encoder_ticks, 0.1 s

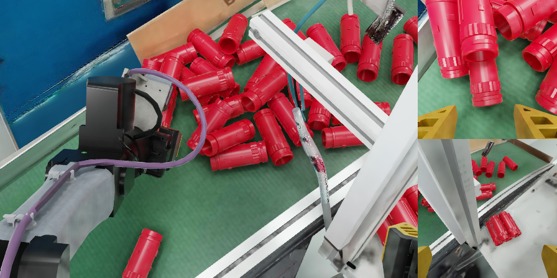R joints -19 51 65 -49 -16 -10, 267 -212 312, 84 -1 -54, -2 -100 -1, 93. L joints -4 115 72 -3 8 10, 514 112 67, 68 -18 -71, -28 -96 -3, 46. Camera 76 4 777, 52 3 -85, 5 -100 0
1830,2623,2786,1495,1870,1939,93,2007,3354,2862,2019,2135,2166,46

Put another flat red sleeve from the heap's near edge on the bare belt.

1830,2623,2786,1495,1870,1939,93,2002,3409,2894,2044,2130,2163,46
